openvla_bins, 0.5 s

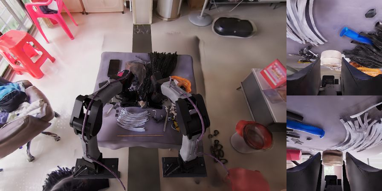R 7 54 923, -34 47 81, 1 87 -50, 43. L -28 48 915, 28 49 82, -2 -85 52, 36. Camera 886, -1 -51 -86

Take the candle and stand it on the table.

128 128 129 128 128 128 69 128 128 128 128 128 128 151
